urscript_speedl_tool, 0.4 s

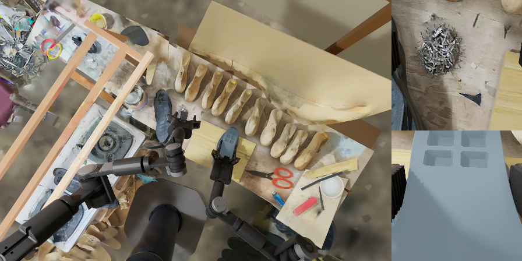R 154 1318 -4, 26 56 79, 95 0 -31, 63. L -42 1227 121, 9 91 42, 98 0 -21, 72. Camera 1364, 0 100 5, 100 0 0

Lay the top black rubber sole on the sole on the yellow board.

speedl(in_tool([-0.012, 0.000, 0.010, 0.00, 0.00, 0.00]), a=5) # right
rq_move(80) # right
speedl(in_tool([0.000, 0.000, 0.000, 0.00, 0.00, 0.00]), a=5) # left
rq_move(1) # left
